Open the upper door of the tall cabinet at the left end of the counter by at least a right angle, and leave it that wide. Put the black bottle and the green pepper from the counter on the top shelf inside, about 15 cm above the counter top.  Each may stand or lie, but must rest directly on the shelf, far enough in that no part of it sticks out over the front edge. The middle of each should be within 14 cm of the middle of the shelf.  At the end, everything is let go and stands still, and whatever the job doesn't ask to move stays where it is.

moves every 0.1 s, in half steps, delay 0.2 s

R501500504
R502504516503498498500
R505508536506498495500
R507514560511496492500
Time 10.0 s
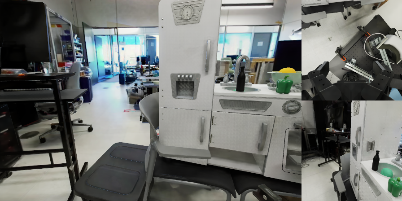C514 R585458314499600500590501457085

R509522586516494488500
R509530610518492484500
R508536631523490481500
R504540649527490480500
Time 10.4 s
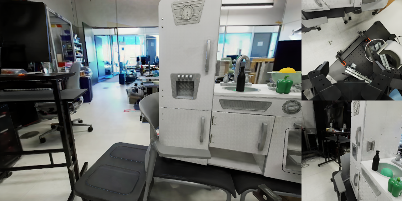C514 R586459322502600506591500459085

R500546664531488477500
R491550676535488477500
R483552682539490476500
R474556686542490476500
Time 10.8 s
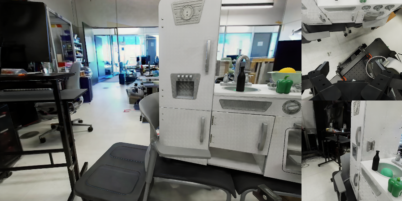C514 R587463341510598518593497463085

R464558683545490477500
R455560678547492475500
R445560668548492477500
R437560656549494479500
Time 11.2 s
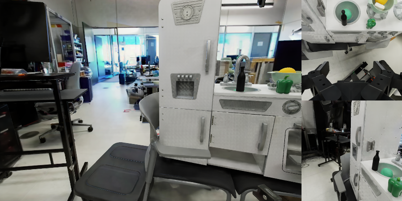C514 R584469363519591536594494466085

R430560641549494481500
R426560625550496483500
R423558607549498486500
R421558588546498488500
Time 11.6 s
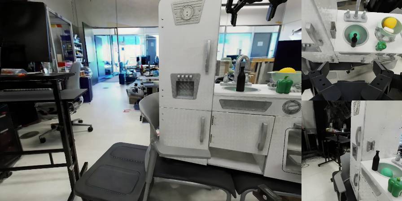C514 R577475382525580555594493467085

R424556572544500489500
R426554555541500492500
R433550540538500494500
R439546528535500497500
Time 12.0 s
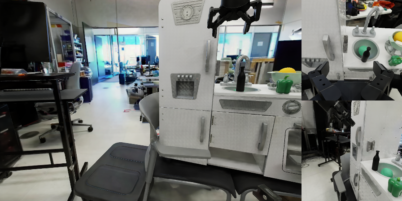C514 R568481394528566569594495467085

R446542518530500497500
R454538509526500498500
R464532505519500499500
R473526500514500499500
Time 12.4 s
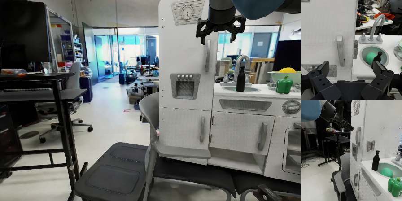C514 R560485397529555578594498466085

R483520498507500500500
R490514497
R495512496
R498510497
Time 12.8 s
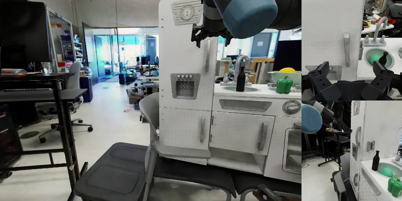C514 R558487398529550581594500466085

R498510497
R499508498
R499506498
hold
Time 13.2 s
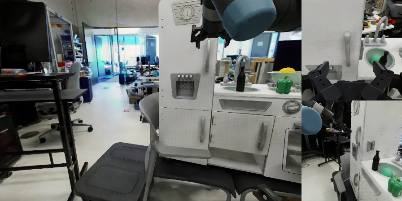C514 R557488397529550582594500466085

hold
hold
hold
hold
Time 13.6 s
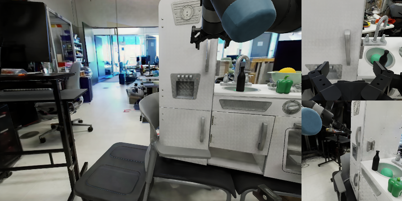C514 R557489397529550581594500466085

R501504512500502500460
R501510522500502500460
R501516532500502500460
R501518539
R504518539500502500466
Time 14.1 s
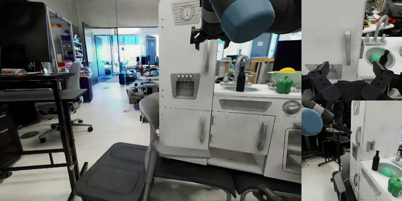C514 R557490398530550581594500466080

R507518542501502502460
R509520543503502500472
R512520543503500500473
R513520545503500500477
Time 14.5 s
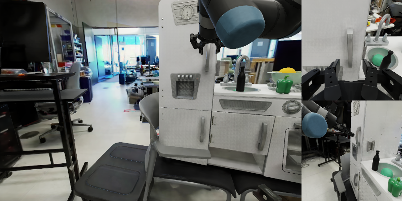C514 R557493403530551581594500465041

R513516538500500500489
R512514533
R511512529
R509508523
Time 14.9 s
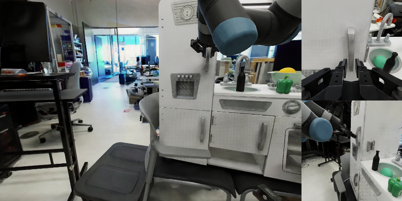C514 R558495407530550581594500465018

R508506517
R507502512
R504500509
R505498506
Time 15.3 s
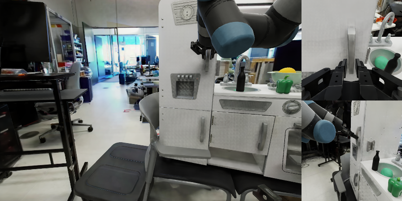C514 R559497409530551581594499465018

R504496505
R504496505
R502496503
R501498502503500500494
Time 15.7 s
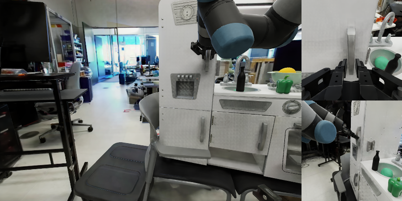C514 R559497410530551581594500465018

R500500500501500502494
R500500500500500500494
hold
hold
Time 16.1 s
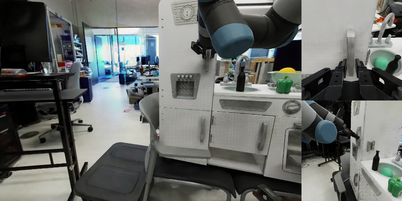C514 R560496410530550581594500465014

R500502497
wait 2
R493502488500506500500
R489502478500510500500
R482502469500514500500
R477502462499518498500
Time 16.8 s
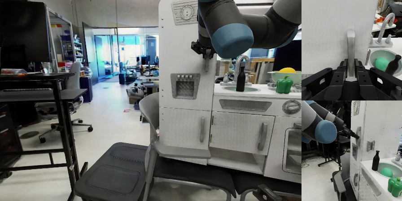C514 R559496410531550581593500464013

R472502459499520498500
R471502457499520498500
R473502460499518498500
R470502460499518498500
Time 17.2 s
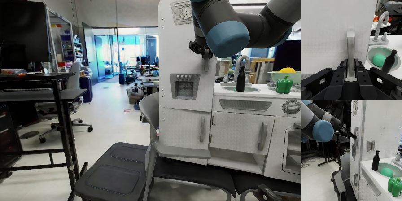C514 R557496406537550579590500457013

R469502461498518501500
R466502461498518501500
R463502460498520501500
R465502463497518500500
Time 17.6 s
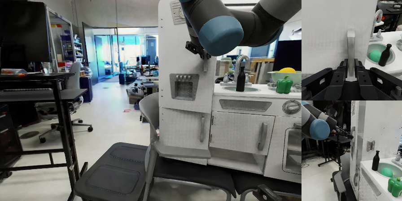C514 R554496402543550575587500450013

R463502463499518498500
R461502464499518498500
R458502464499518498500
R455502463500518500500
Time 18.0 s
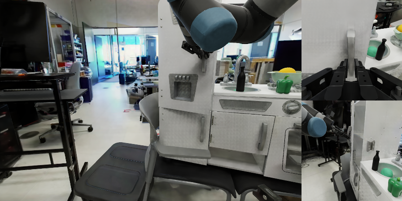C514 R551496398549550571582500443013

R459502468500516500500
R468502474500512500540
R476502481500506500540
R482502483500498500540
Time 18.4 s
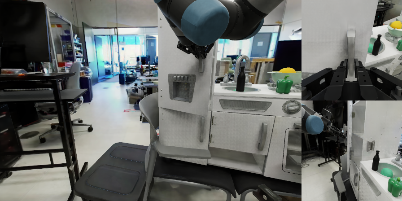C514 R547496394555550567578500437013

R488502484500492500540
R494502485499486498540
R498500484499482498540
R500498487500474500534
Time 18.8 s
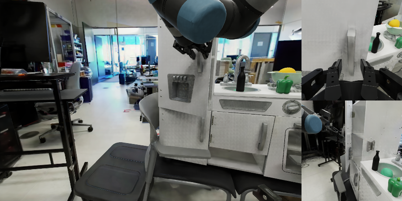C514 R545497393554550568578500437052

R506498491500468500532
R514496502500462500525
R520496513500460500512
R523494518500460500500
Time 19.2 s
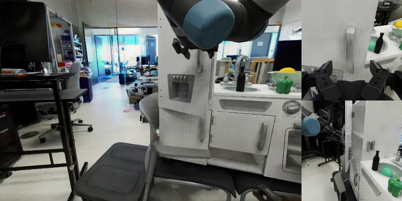C514 R545497392546550573584500446083

R522494523500456500500
R518494524500452500500
R509494526500452500500
R502494526502452499500
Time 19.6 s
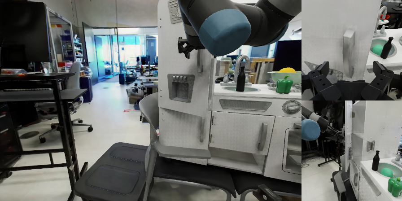C514 R548497394535551579592500460085

R488494514502466499500
R477494502502478499500
R466494491502488499500
R466494485
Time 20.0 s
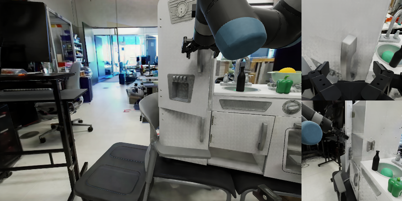C514 R548497398518550584598500479085

R463496480
R461496474500500500500
R457496472
R453496470
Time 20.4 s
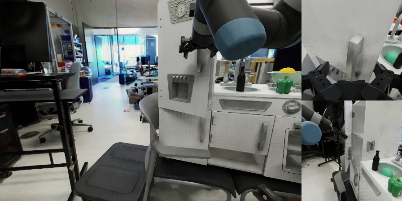C514 R544497397517550585598499481085

R451496467501502502500
R451496467
R453496467
R460496470
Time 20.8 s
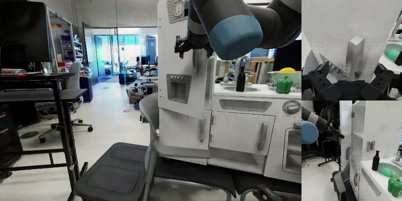C514 R539497393517550585598500480085

R460498473
R459498475500502500500
R457498475
R454500475
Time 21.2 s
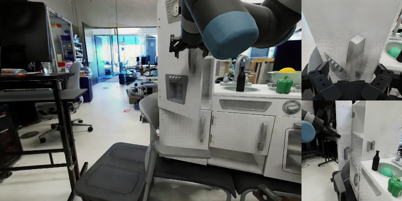C514 R535496390518550585598500479085

R452500476499504498500
R452502476
R452502476
R459502478
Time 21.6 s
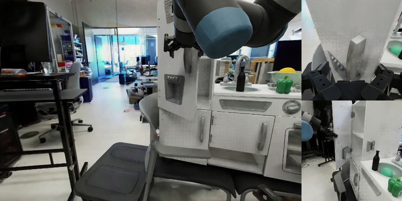C514 R530496388519550585598500478085

R457502479
R456500481
R453500483498502501500
R450500483
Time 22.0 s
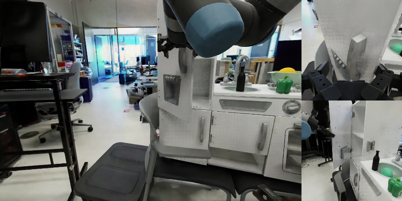C514 R525496386520550585597500478085

R450502483
R450502483500504500500
R450502483
R455502483
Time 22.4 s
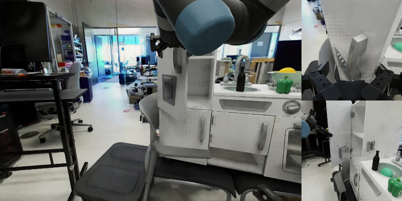C514 R519496384520550584597500477085

R455502486
R454500489
R451500491
R448500491499502498500
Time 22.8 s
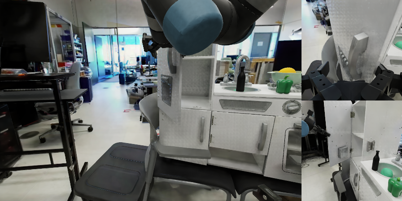C514 R514496383521550584597500476085

R447500492
R447502492
R447502492500504500500
R454502492
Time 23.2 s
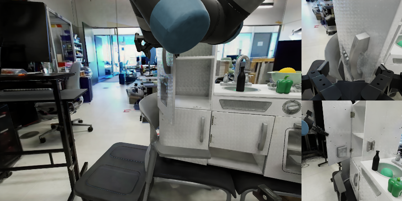C514 R508496382522550584597500475085

R454502495
R455500496
R452500499
R450500500499502498500
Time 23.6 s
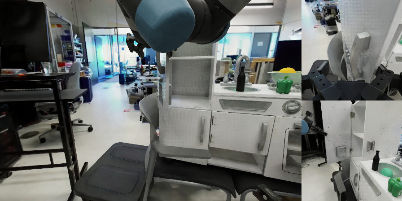C514 R503496382523550584596500474085

R447500499
R447502499
R447502499499504498500
R454502499
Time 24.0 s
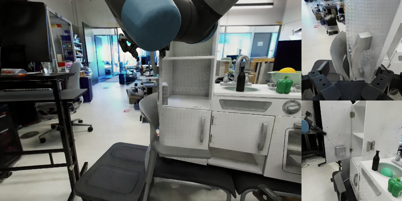C514 R497496382523550583596500473085

R454502502
R454500505
R452500506
R450500507
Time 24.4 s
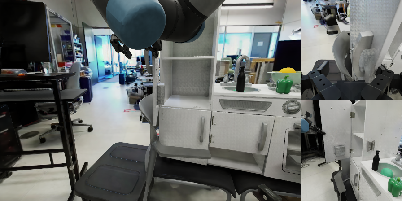C514 R492496383524550583596500472085

R449500508500502500500
R449502508
R449502508
R455502506
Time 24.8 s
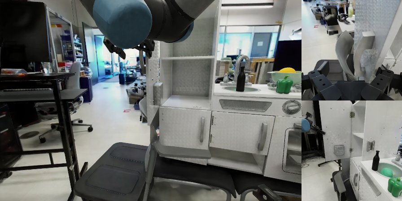C514 R486496384525550583596500471085

R456502508500502500500
R456500511
R455500513500504500500
R455500516
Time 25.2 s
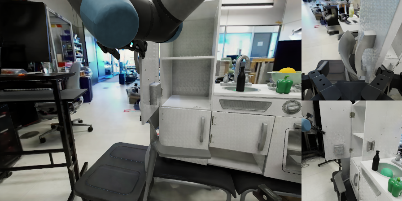C514 R482496386525550583596500471085

R453502517
R453502517
R452502516500502497500
R458502514
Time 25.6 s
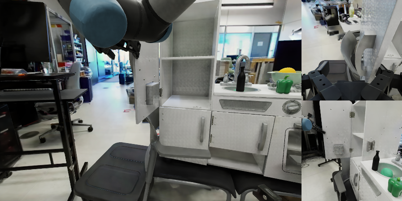C514 R476496389526550582595501469085

R464492495
R472482476
R479468448
R484456428
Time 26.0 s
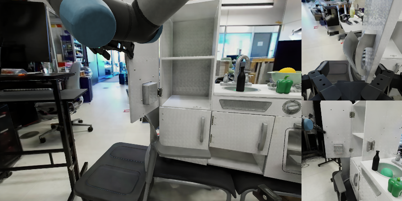C514 R472496390527550582595500469085

R508438410500500500490
R531426397500500500490
R565414397500500500479
R593404401500500500479
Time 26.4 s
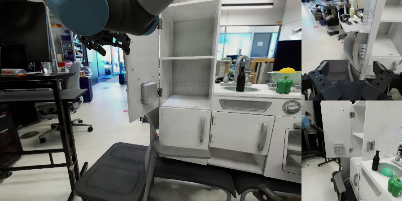C514 R471491382527550582595500468085

R614400415500500500486
R628400430500500500489
R601424452
R572446469
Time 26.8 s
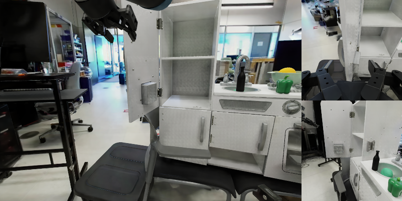C514 R482480371527550582595500468064

R543468481
R523482488
R512490493
R506492495
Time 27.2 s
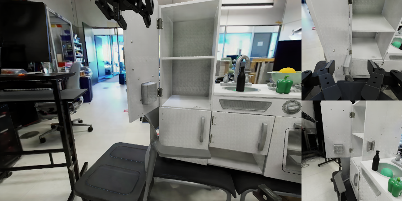C514 R490474368527550582595500468064

R505494496
R500496497
hold
hold
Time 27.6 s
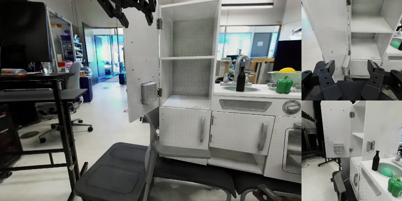C514 R491474368527550582595500468064

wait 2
R506508508
R530526530498502501500
R567554560494502502500
R613588595491502504500
R664618625486502505500
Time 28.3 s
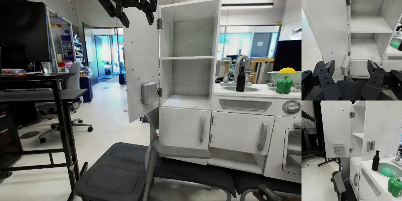C514 R492474369527550582595500468064

R640602605491502504500
R677616615489500506500
R713624616492500506500
R678602592494498505500
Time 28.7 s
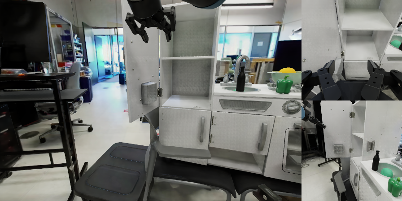C514 R510486382527555579594501467064

R715610592495498504500
R744612583500496503500
R700590561
R725590552503494500500
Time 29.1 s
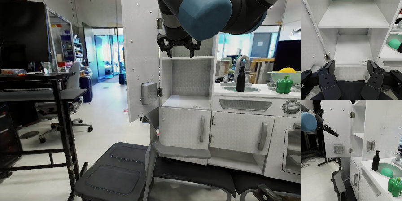C514 R534499394525557578595502468064

R739584534506494498500
R691566523503494498500
R703562509506494495500
R698554495508494494500
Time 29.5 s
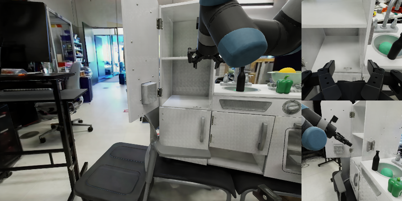C514 R561509401523556580595503470064

R692548484510494493500
R671538478510496493500
R632528480507496492500
R587520483505498494500
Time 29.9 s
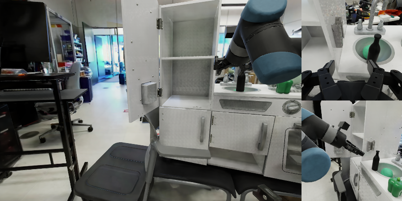C514 R584514400523553582596502472064

R552514489
R527510493
R512508496
R506506498
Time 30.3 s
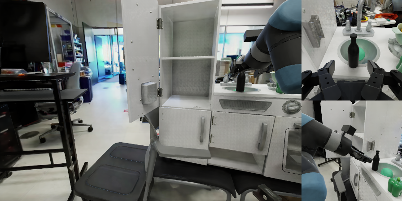C514 R594516399523550583596500473064

R504506499
R502504499
hold
hold
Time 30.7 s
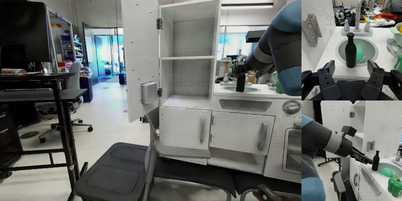C514 R595516398523550583596500473064

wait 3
R501504512
R504510522
R507516532
R509520538
R510520540
